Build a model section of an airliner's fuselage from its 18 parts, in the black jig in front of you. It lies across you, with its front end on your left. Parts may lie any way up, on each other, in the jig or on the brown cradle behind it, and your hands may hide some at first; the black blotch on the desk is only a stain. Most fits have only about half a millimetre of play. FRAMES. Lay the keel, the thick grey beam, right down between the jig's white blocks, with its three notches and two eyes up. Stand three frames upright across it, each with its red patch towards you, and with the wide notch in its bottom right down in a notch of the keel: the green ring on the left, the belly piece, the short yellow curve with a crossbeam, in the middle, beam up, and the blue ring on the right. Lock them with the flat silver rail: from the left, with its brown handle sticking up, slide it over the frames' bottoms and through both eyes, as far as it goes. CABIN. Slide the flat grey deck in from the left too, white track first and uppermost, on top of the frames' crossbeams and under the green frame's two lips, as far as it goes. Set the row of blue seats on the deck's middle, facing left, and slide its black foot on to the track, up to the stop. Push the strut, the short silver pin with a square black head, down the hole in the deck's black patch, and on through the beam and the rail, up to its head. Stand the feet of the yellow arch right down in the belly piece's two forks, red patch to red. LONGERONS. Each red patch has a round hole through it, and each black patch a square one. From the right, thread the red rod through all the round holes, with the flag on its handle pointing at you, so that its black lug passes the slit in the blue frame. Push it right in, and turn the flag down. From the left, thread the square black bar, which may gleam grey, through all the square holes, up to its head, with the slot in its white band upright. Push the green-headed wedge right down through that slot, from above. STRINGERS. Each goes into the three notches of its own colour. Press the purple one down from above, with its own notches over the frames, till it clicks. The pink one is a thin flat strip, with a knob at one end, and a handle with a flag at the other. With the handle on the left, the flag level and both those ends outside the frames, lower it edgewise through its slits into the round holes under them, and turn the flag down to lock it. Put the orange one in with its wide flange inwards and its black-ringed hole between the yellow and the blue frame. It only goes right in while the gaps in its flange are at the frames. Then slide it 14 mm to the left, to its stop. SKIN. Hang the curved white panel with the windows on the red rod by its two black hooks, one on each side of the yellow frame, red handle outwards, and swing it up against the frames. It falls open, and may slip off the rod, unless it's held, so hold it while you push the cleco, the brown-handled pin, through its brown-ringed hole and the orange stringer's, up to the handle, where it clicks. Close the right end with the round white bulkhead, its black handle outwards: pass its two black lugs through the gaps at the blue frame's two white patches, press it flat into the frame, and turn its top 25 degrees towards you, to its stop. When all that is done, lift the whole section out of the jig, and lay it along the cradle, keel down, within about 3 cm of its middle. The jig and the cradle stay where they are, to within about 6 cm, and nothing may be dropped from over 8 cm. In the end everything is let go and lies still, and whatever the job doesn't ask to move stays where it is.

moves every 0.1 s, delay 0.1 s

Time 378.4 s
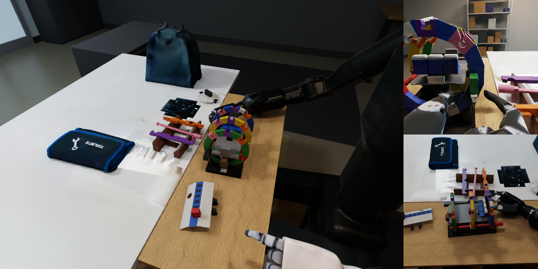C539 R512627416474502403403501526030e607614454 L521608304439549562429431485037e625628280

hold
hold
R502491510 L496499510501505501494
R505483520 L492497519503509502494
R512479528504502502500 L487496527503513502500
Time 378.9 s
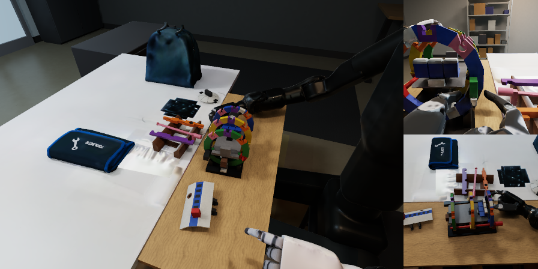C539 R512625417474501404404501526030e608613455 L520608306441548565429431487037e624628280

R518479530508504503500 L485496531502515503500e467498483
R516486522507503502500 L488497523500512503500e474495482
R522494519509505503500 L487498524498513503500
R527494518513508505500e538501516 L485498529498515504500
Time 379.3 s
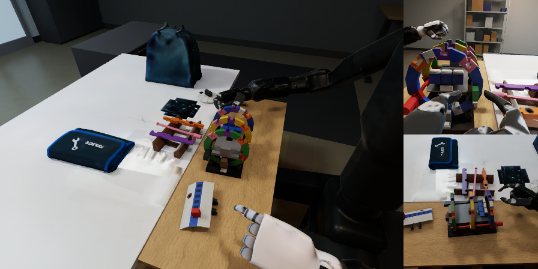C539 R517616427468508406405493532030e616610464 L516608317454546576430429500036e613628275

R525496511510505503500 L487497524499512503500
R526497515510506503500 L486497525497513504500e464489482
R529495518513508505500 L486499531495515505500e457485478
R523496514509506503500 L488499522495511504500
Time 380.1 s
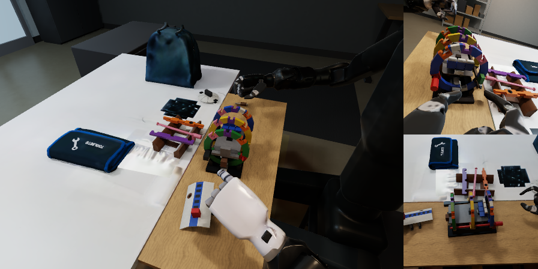C539 R533609437450528418414470542030e638607473 L508608338475549584442423528036e589622267

R528495517513508505500 L486501525491512508500
R523496511509505503500 L488500520493509506500
R524497514509506502500 L487498519491509508500e458468488
R528494517513508504500 L486500524490510510500e451462491
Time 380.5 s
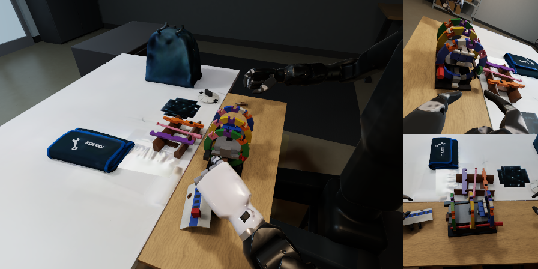C539 R541606442441535427420459545030e648604475 L505609346482555582453422542036e575614264

R523496512510506503500 L489500518492508508500
R524498513510506502500 L487497518491507509500
R528495516513508504500 L486500523489508511500e459470507
R522497511509506503500e526493498 L490498519493507508500e466472504
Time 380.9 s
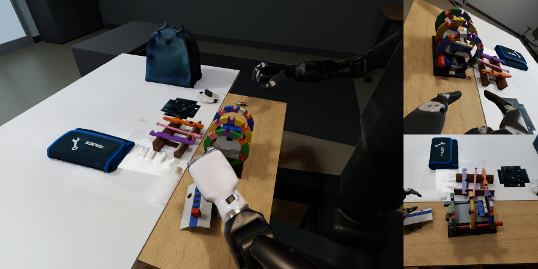C539 R551601448430541441430444544030e659601476 L502611356485564575469425558036e560603263

R523498513509506502500e527493497 L487496518492507509500
R526495516512508504500 L484500522489507512500
R527495514511508504500 L484501529488508514500
R524498513509507502500 L486498532489509514500e464475524
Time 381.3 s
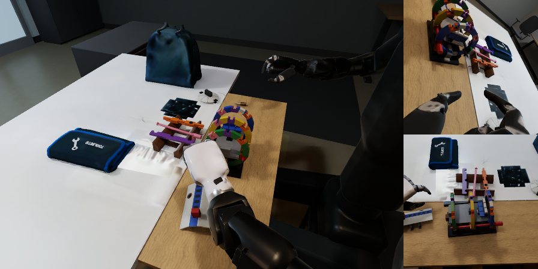C539 R559598453422543454438433542030e668597476 L497613363482573566485431571036e548595267

R515502507505504500500 L486498532488509514500e466475526
R507503503 L485499531488508516500
R503503501 L485498531489507516500
R501501501 L488500532489506515500e475479529
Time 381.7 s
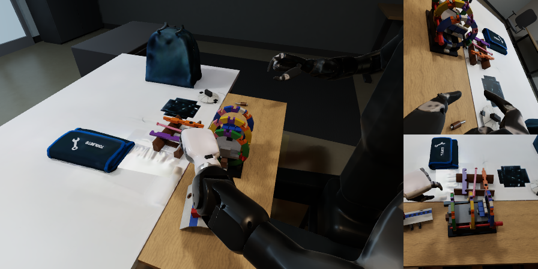C539 R563598455421544458440431541030e673595475 L492615373473579556505444582036e537587277

L489503531488506515500e476477529
L488502530487506516500
L488500531489505516500
L489502531489504516500
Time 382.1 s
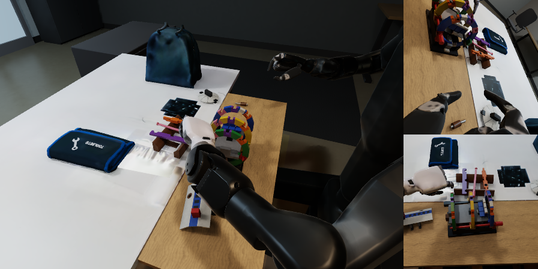C539 R563598455421544459440431541030e673595475 L488618383460581543522462590036e530581287

L490505531489504515500e483479533
L490505530488504515500e483475535
L489504529487504517500
L490502530489503517500
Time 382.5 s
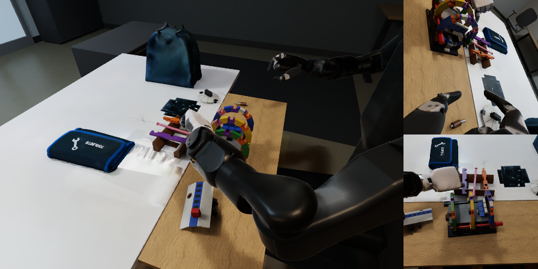C539 R563598455421545459440431541030e673595475 L485622392448579533530481593036e525576297

L495500521494502510500
L496505517496501506500e495488522
L492509512495500506500e495488522
L490508511494501507500
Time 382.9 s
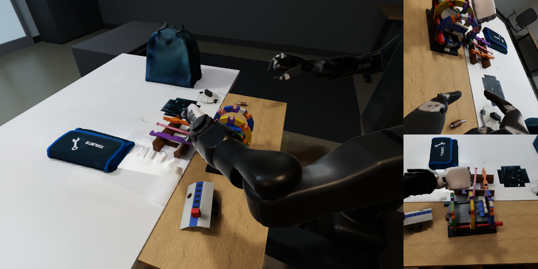C539 R563598455421545459440431541030e673595475 L482625399438574526533494594036e523573307

L494502512497501505500
L495502509
L494505505
L494506503e499496509
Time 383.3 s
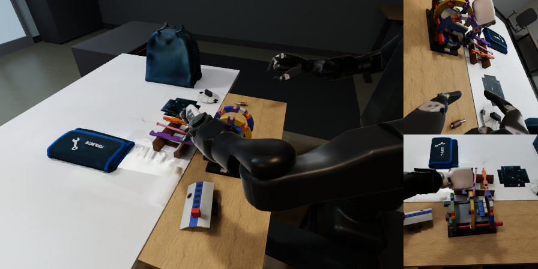C539 R563598455421545459440431541030e673595475 L479627402434571524534500594036e522572312

L494506503e499495510
L494504503
L493502504
L496501504
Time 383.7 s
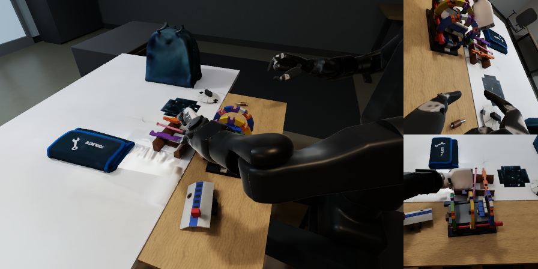C539 R563598455421545459440431541030e673595475 L477629402434571524534500594036e522572315

L499501502
hold
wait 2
L499502501
L498504502
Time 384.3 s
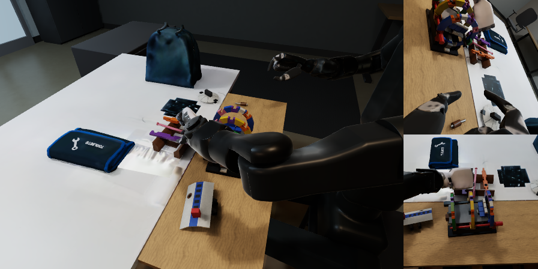C539 R563598455421545459440431541030e673595475 L477629403434571524534500594036e522572316

L496505502
L496504503
L496505502
L497505503
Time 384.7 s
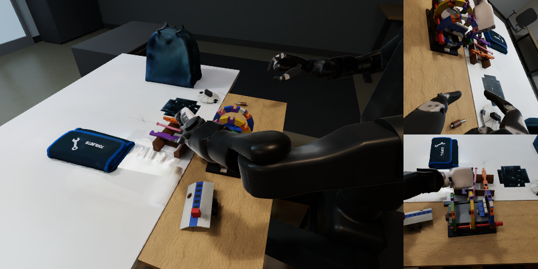C539 R563598455421545459440431541030e673595475 L475630404434571524534499594036e523573318

L497506502e500498509
L497506502e500497509
L495504501
L494501503
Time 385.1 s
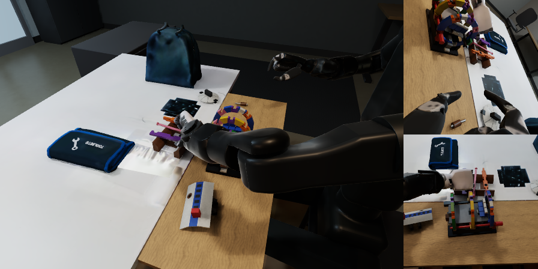C539 R563598455421545459440431541030e673595475 L475633404434572523534500594035e523573320

L497500502
hold
hold
hold
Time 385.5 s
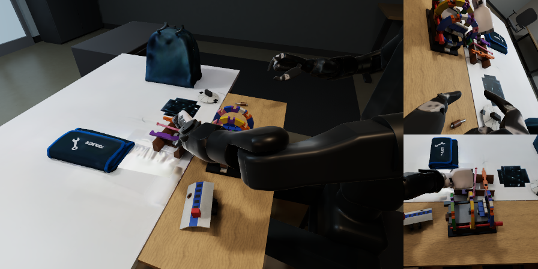C539 R563598455421545459440431541030e673595475 L473633404434571524534500594035e523573321

L500500501500501500467
L500500501500501500467
L499500500500500500486
L500500500500500500486
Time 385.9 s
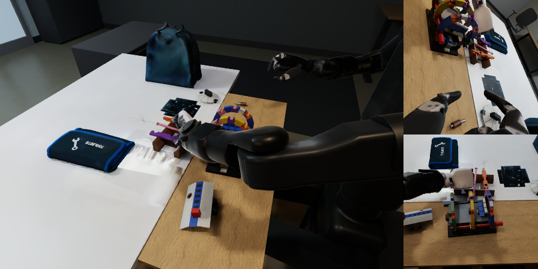C539 R563598455421545459440431541030e673595475 L473633404434571524534500594019e523573322

L500500500500500500486
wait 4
R498498495504500503507
R495495490507501507507
R492491484509501510505
R490490479510501512500
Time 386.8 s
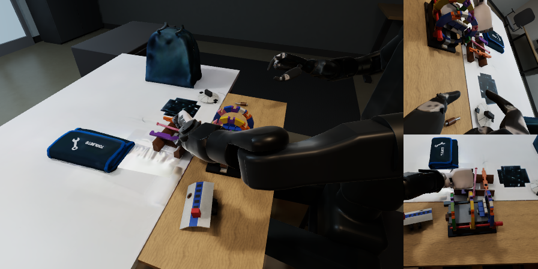C539 R562597453417544465446423534034e672598474 L473633404434571524534500594019e523573322

R489487477511501514500
R489488476511501515500
R488488476511501515500e482530479
R488488476511501515500e481530477
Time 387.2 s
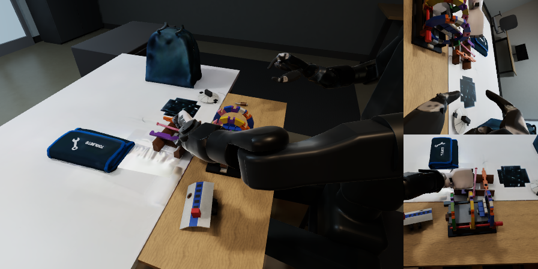C539 R558593444409532474463409518034e667606469 L473633404434571524534500594019e523573322

R488488477511501515500
R488488477511501515500
R488488476512501515500
R487488476512500514500
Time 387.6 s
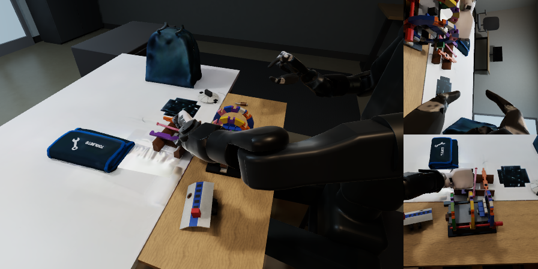C539 R555589436403517482482402500034e660615462 L473633404434571524534500594019e523573322

R487488477512500514500e475520480
R487488477512501515500e475519479
R488487478511502515500
R487487478512501515500
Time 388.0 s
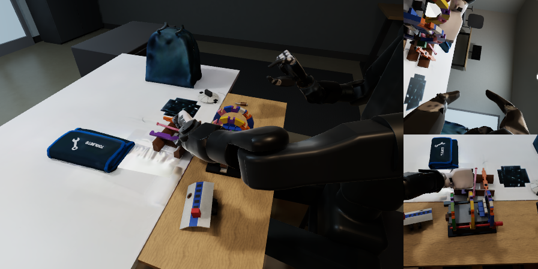C539 R551585428401501485502402481034e652620457 L473633404434571524534500594019e523573322

R487487477512501515500
R487487478513501514500
R487487477513501514500
R487486478513501515500e470507486
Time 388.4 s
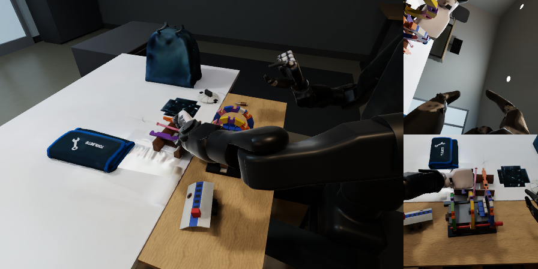C539 R548581420402487486518409464034e643623454 L473633404434571524534500594019e523573322

R487487477512500515500e470507485
R488487480510500513500
R491490486507500509500
R493491488506500507500
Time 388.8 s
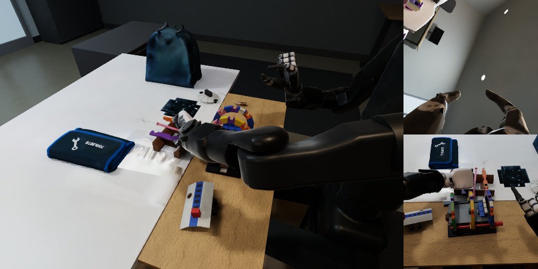C539 R544577413406470484534422448034e633624450 L473633404434571524534500594019e523573322

R494493489506501507500
R494493489505500507500e486502492
R495494491504500505500e488502492
R496496494502500503500
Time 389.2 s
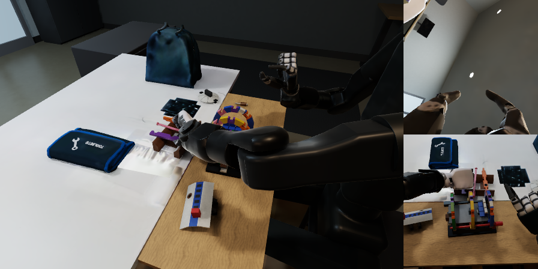C539 R542575409408464483539429441034e629624449 L473633404434571524534500594019e523573322

R497496494502499503500
R496496494503499504500
R496496493504500504500
R496496493504500503500
